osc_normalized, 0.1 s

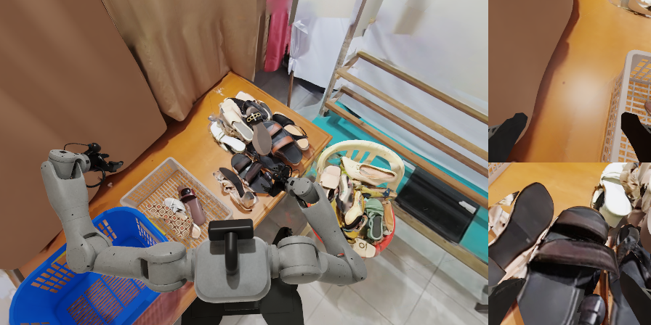R 419 -149 151, 54 57 -62, 81 -54 22, 82. L 467 511 300, 51 -28 -81, -48 -88 -1, 82. Camera -119 -45 1349, 46 0 -89, -4 -100 -2

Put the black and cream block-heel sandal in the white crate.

[-0.019, 0.023, -0.003, -0.041, 0.026, 0.097, -1.00, 0.000, 0.000, 0.000, 0.000, 0.000, 0.000, -1.00]
